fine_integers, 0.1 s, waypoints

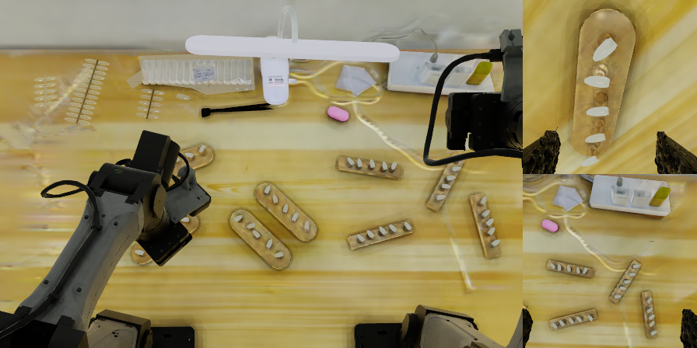R 278 -271 308, 46 0 -89, 1 -100 0, 94. L 177 185 56, -5 0 -100, -73 -68 3, 61. Camera 1 22 967, 30 0 -96, -1 -100 0
27779,-27123,30763,30489,104,7439,9400,17704,18530,5637,28647,-12482,-695,6087

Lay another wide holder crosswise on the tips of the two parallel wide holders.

27772,-27124,30783,30487,99,7447,9400,18012,18989,5894,27853,-14424,-211,6184
